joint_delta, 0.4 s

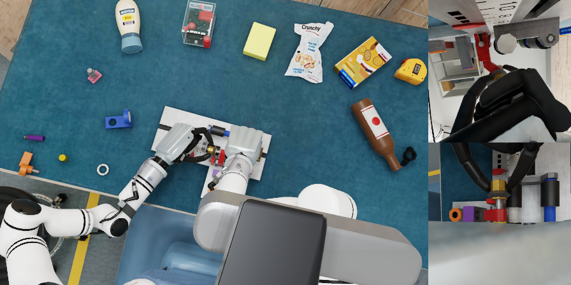R joints 97 -98 23 -93 39 80 -52, 370 -12 88, -22 36 -91, 96 -6 -26, 15, tips -30 86 132, -34 116 131, -30 80 72, -46 83 67, -64 89 60. L joints -29 -108 -14 -80 79 57 -9, 374 48 89, -2 -98 -18, 99 -5 13, 17, tips 33 84 132, 38 117 130, 32 81 71, 49 85 65, 65 90 57. Camera 194 1 1125, 19 4 -98, 20 -98 0

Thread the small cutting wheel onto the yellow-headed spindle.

R500500500500500500500485t500500500i500500500 L495486496498492501516483t500500500i500500500r500500500
